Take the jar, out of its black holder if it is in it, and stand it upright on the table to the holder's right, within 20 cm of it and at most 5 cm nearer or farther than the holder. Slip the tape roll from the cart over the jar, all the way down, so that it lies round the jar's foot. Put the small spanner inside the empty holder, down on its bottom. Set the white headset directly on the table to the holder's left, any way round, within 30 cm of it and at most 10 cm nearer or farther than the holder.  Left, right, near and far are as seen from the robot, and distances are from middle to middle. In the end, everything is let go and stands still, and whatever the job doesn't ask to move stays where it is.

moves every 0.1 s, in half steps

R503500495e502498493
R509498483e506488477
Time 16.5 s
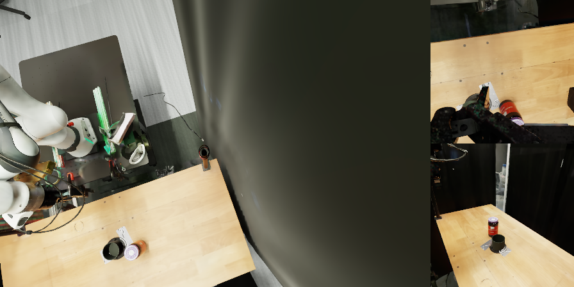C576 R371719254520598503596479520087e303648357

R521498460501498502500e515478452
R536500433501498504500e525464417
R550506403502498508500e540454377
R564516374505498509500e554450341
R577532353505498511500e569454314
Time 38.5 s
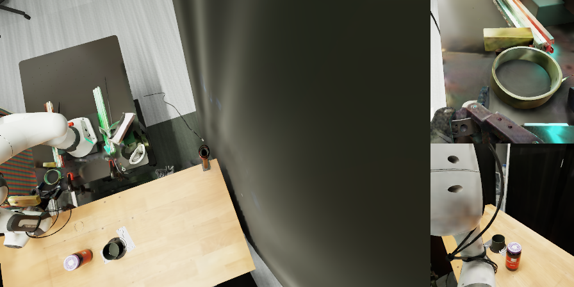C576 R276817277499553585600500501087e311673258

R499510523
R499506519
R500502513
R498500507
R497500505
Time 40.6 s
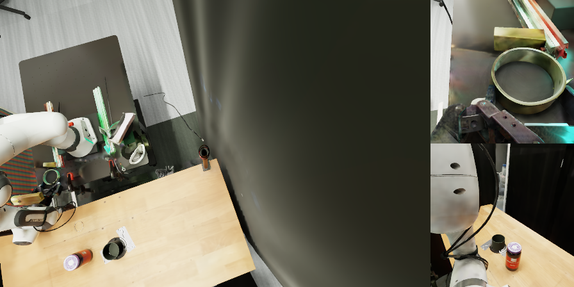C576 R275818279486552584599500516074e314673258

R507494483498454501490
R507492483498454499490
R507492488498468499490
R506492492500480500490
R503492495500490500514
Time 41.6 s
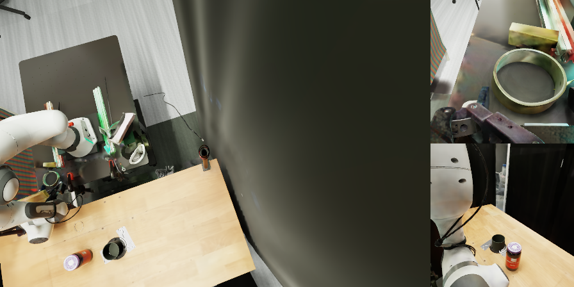C576 R275817276468553579593500538087e320671260

hold
hold
hold
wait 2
R503498491
R506496484502504499500
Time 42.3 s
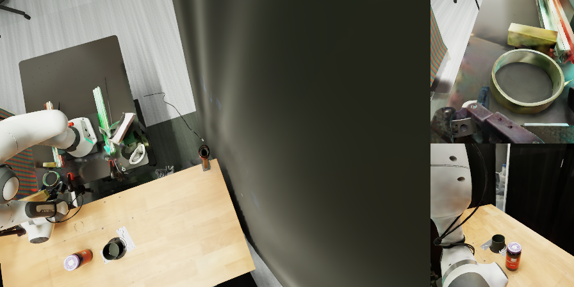C576 R276817276468553578592500538087e321670261

R508496477
R506496479
R504494486502516499500
R503492495504528499500
R499492498504542499500
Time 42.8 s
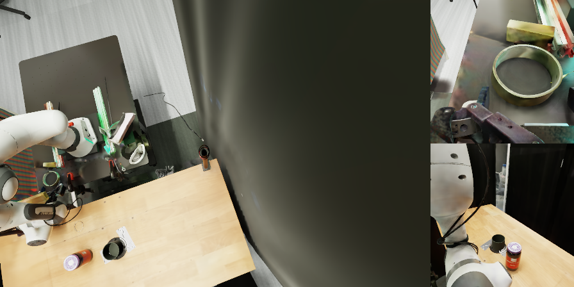C576 R276816274472554579594501533087e319670261

R494494500504550499500
R489496499504556499500
R487498500505556496500
R491502498505540496500
R495506497505524496500
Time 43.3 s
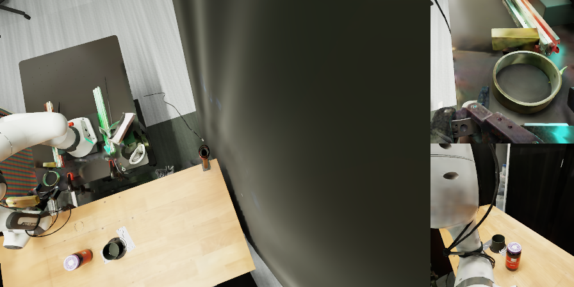C576 R274814275495555583600502505087e311670260

R501508496506512494500
R507508496506506494500
R507506496506504494500
R507506496506504494500
R505506494505502494500
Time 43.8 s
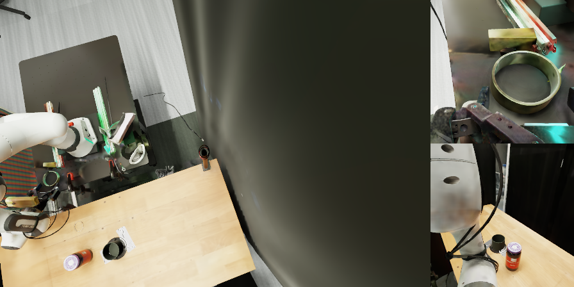C576 R274815275498554584600501501087e310672260

R501506496
R499504498
hold
hold
hold
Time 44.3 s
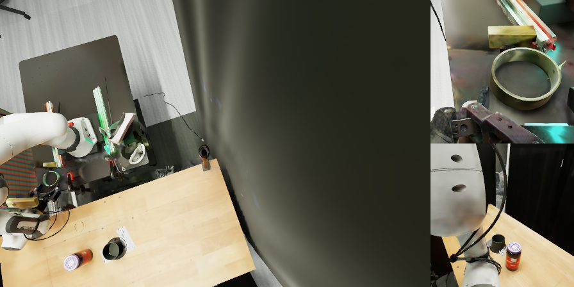C576 R275816274499553585600500501087e310674258

R500496500
R500496500
R500498508
R499502517
R499504525
R498506534
R496510537
R495514537
R494512527
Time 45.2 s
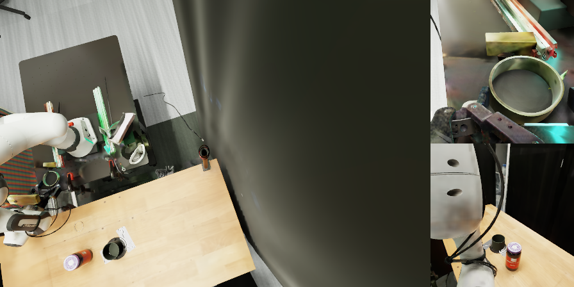C576 R275816279500551586600499500087e310673258

R493510519
R493508511
R494506506
R494506506496498501474
R494506506496498501474
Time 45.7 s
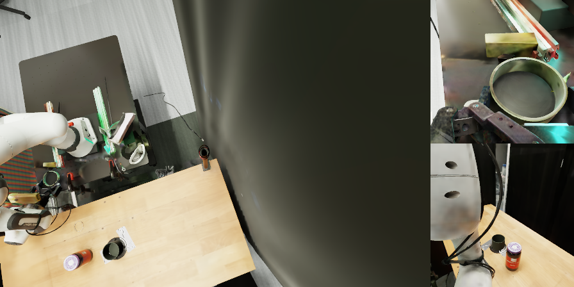C576 R275817280500551586600499500083e310673258

R494504506496498501476
R495504504496498501480
R495504504496498501480
R496504501498498501480
R496504501
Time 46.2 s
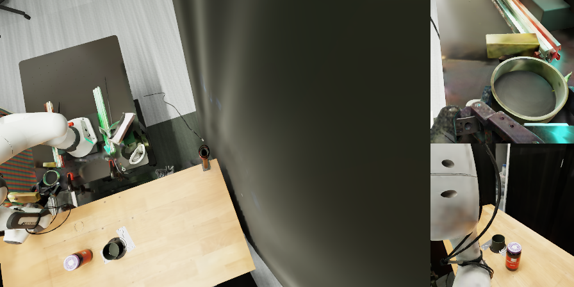C576 R274817281500552585600500500082e310673258

R498504501
R498504501
R498504501
R497504497498490501490
R498502494498482501490
R498502488498470501490
R501500483498460501490
R506498477498456501490
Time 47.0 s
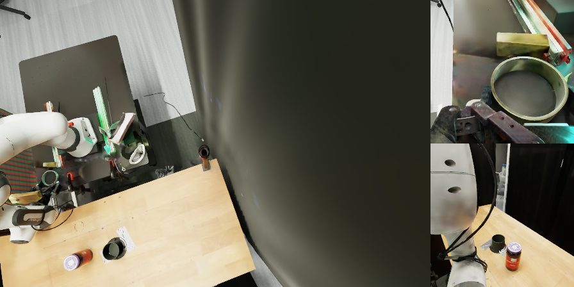C576 R273817280487552584599500515082e314672259

R509498474498454501490
R510498478498468501490
R509498483498482501490
R505498488496492501514
R502498491496498501506
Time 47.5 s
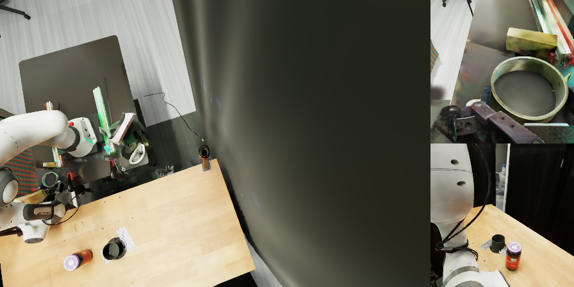C576 R274817278473552581595499532084e319671260

R502498491496500501506
R502496493
R503494497
R503494497
R502494499
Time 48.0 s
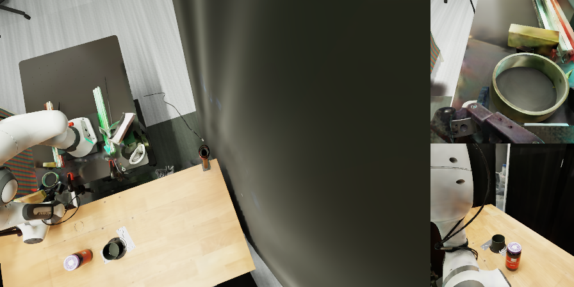C576 R274817277473554580595499533087e319671260

R502496501
R501496504
R501496504
R501496504
R504494493
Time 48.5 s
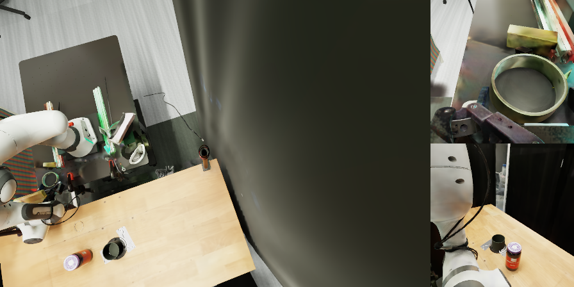C576 R274817277473553580595500532087e319670260

R506494484
R508494477502502499500
R504496480
R502498480500512500500
R501500483500520500500
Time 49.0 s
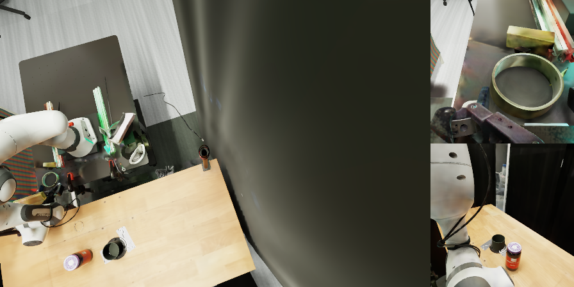C576 R275815275474553581595500531087e318670261

R503500482500532500500
R501502481500540500500
R500504479499544498500
R499508477501546498500
R499512482501534498500
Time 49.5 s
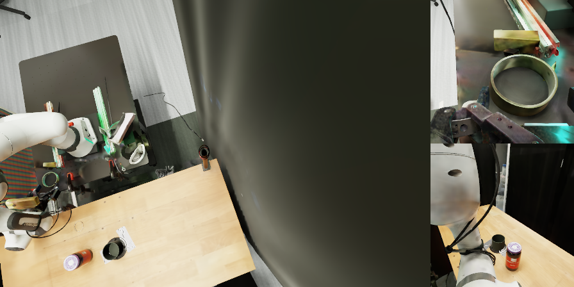C576 R274813273494554584600501507087e312670261

R500516485501520498500
R503520489503508497500
R508520491
R508518491
R506518492
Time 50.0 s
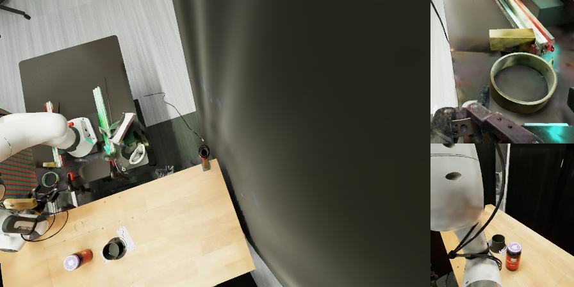C576 R274814273499553584600501501087e310671260

R502514493
R500510494
R499506496
hold
R496496501
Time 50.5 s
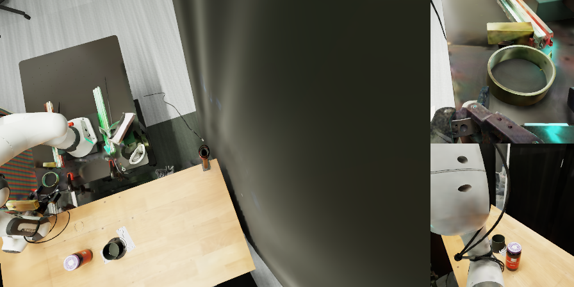C576 R275816272499552585600500501087e311674257

R496494501
R496494501
R501496502
R502496501
R502496501
R502496501
R499496502
R495496506
R495496506
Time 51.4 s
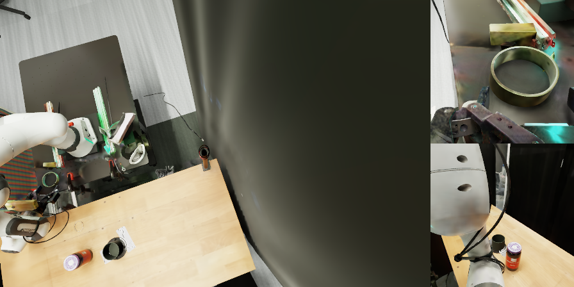C576 R274815272499552585600500501087e311674257

R495498506
R497498505
R499498504
R499498504
R499498504
R500500513
R498502521
R498504528
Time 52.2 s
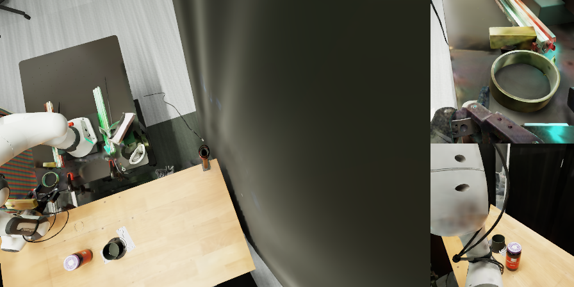C576 R274815274500551586600499501087e311674258

R496508528
R495510526
R495510525
R494510521
R493508519
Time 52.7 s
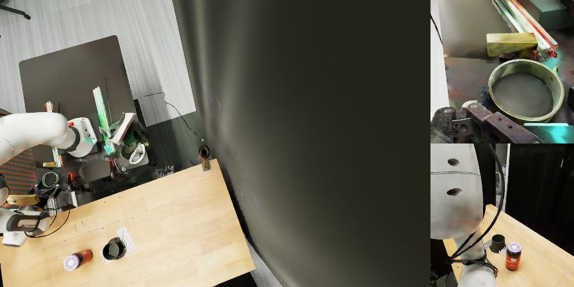C576 R274816279501551586600499500087e311674258

R493508517
R493508517
R491508511
R492506507
R490506503
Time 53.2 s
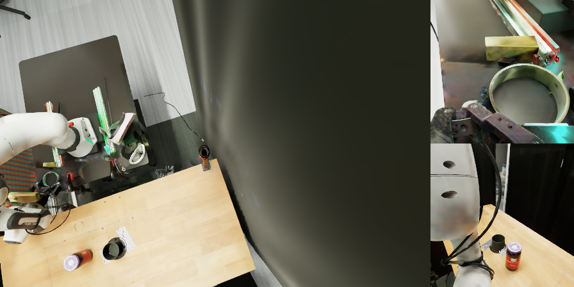C576 R275816281501551586600499499087e310673258

R492504500
R491504498
R491504498
R492504500
R494502500
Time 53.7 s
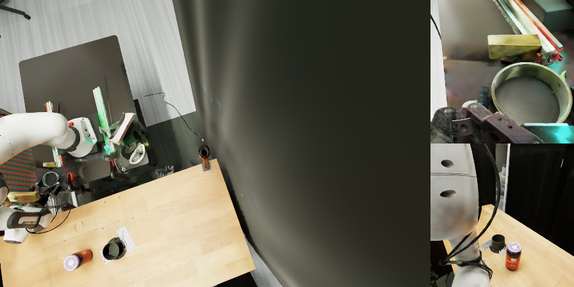C576 R274817281499552585600499501087e310673258

hold
hold
hold
hold
hold
hold
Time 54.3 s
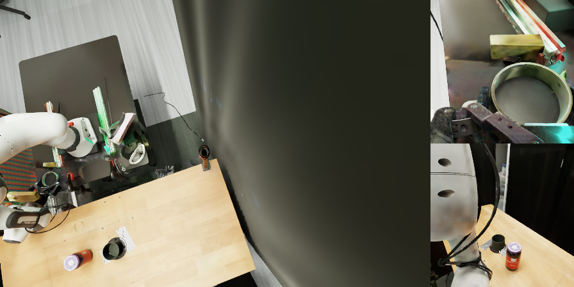C576 R273817281499553585600499501087e310673259

R502500499501500502474
R502500499501500502474
R502500499501500502476
R502502499501502502477
R502502499501502502477
hold
